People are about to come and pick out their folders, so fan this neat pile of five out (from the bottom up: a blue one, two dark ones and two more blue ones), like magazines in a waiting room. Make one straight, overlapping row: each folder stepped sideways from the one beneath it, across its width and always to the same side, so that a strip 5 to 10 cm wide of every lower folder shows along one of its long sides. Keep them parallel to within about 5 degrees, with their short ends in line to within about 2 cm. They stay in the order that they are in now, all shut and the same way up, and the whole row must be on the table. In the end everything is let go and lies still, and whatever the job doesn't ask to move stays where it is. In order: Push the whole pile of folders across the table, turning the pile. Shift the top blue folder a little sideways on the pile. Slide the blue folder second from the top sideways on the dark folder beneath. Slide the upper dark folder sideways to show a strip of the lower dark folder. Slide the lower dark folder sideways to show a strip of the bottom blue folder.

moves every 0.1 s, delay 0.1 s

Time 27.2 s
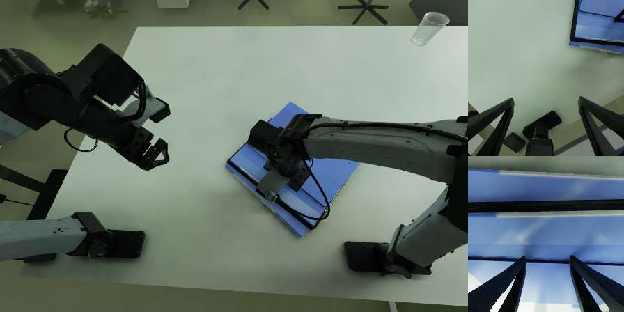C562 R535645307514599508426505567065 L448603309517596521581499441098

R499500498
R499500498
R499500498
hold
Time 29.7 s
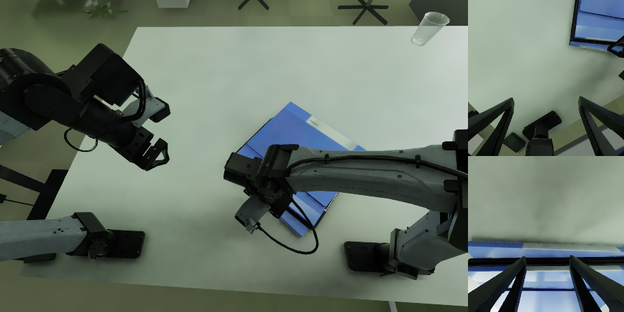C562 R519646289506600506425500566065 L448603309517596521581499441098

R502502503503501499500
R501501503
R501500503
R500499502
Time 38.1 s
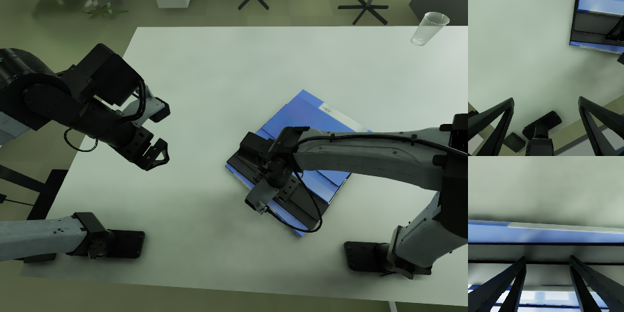C562 R525649299505600502425502566065 L448603309517596521581499441098

R503501504
R503501502
R502501502
R502501501
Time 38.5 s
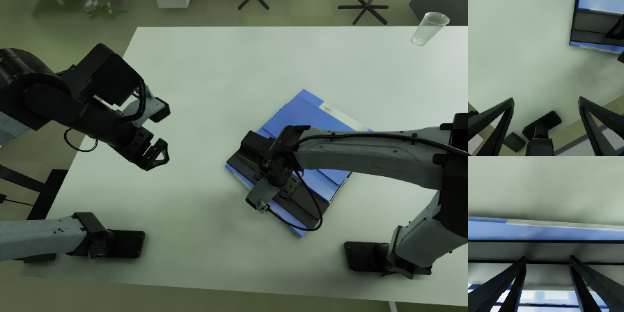C562 R526649300505600503425502566065 L448603309517596521581499441098

R501501501
hold
hold
hold
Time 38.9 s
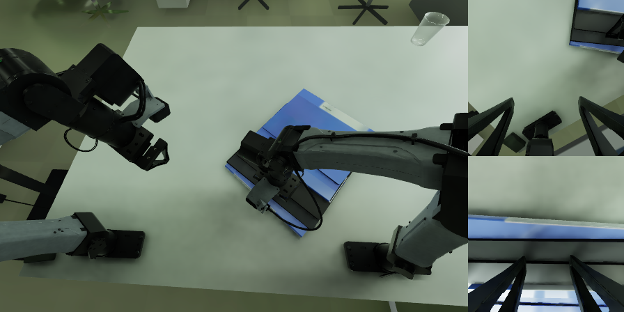C562 R526649300506600503425502566065 L448603309517596521581499441098

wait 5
R503502502499501500500
R506502505499502500500
R509502508498502500500
R512501510497502500500
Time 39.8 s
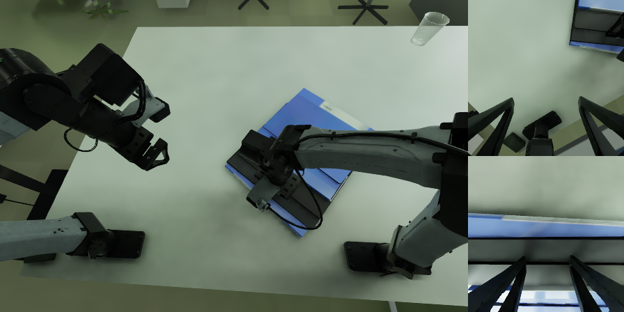C562 R527649302505600504426502567065 L448603309517596521581499441098

R512501509496501500500
R512501506495501500500
R507500500495500500500
R503500495495499500500
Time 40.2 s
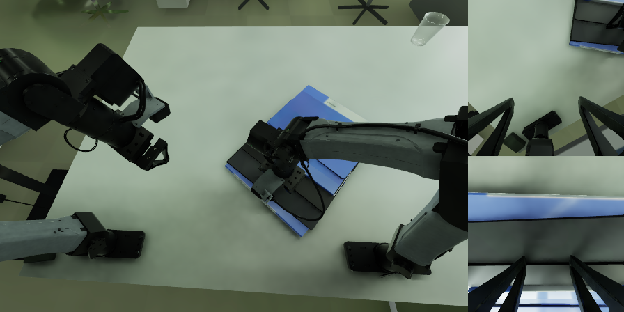C562 R530649307505600503428501569065 L448603309517596521581499441098

R500500492496499500500
R500500492496499500500
R500500492496499500500
R500500492496499500500
R500500492496499500500
R500500493496499500500
R500500493496499500500
R500500493496499500500
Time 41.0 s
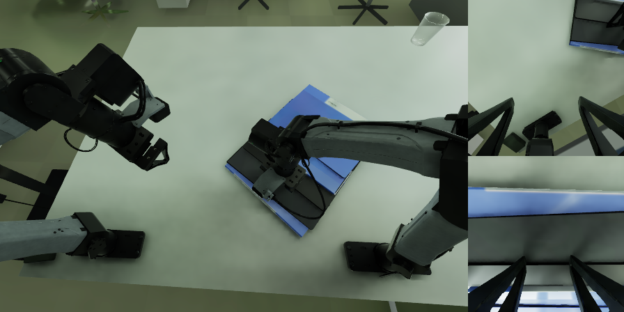C562 R531649307505600503427502569065 L448603309517596521581499441098

R500500494497500500500
R500500495
R500500497
hold
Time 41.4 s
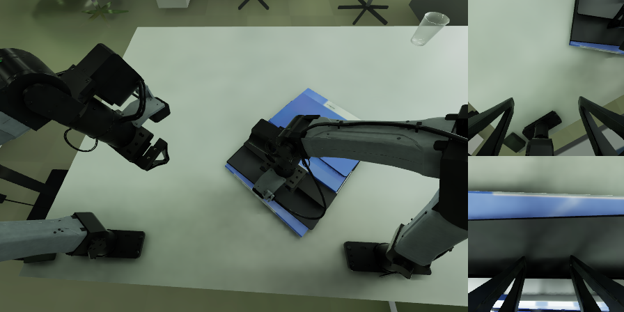C562 R531649306504600500427503569065 L448603309517596521581499441098

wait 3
R503499500500499500500
R506497499501498501500
R510497497
R515496495501497501500
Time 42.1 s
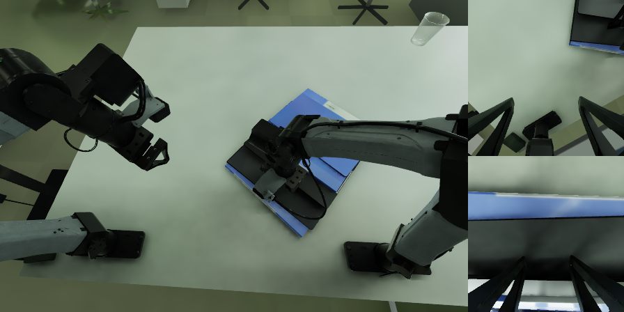C562 R531649305504600499427504568065 L448603309517596521581499441098

R515496496502498501500
R514496498503498501500
R510496501503499501500
R506496504504499501500
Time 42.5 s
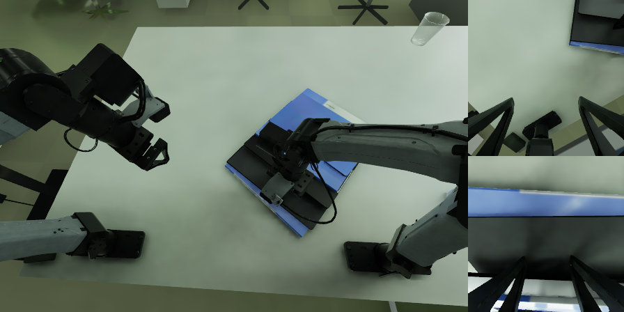C562 R536649302505600497426505567065 L448603309517596521581499441098

R502496506504499502500
R502496506504499501500
R501496507505500501500
R501496507505500501500
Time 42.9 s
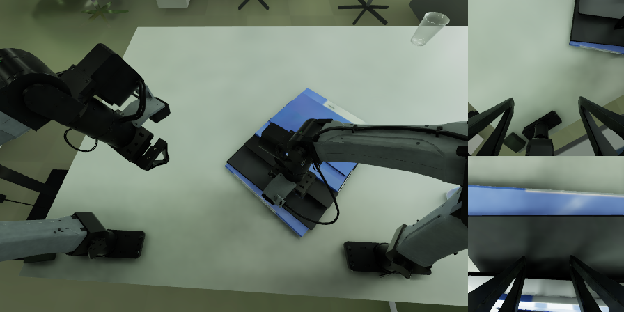C562 R537649301505600497425506566065 L448603309517596521581499441098

R501496507505500501500
R499496507504500501500
R498496507504500502500
R497496507503500502500
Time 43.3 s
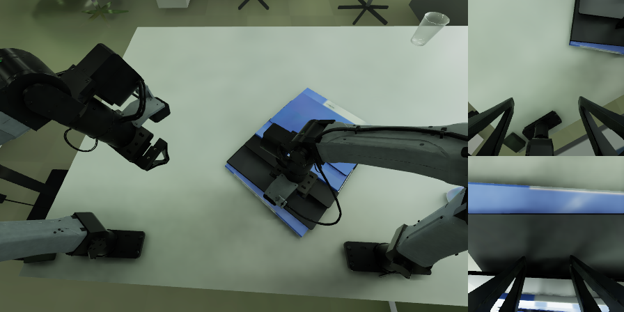C562 R538649301505600498425505566065 L448603309517596521581499441098

R496497506503500502500
R496498505
R497499503
R497499502
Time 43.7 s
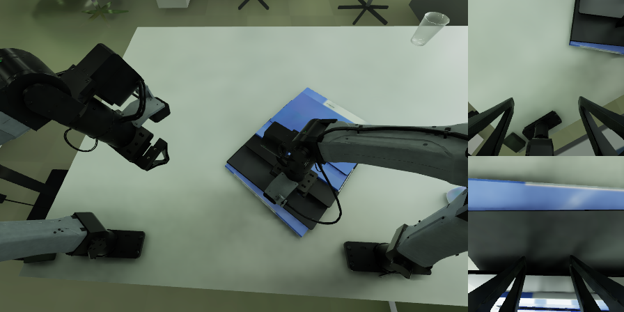C562 R537649302504600500425503567065 L448603309517596521581499441098

R498499501
R498499501
R498499500
hold
R499499500
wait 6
R494496501
R490492502
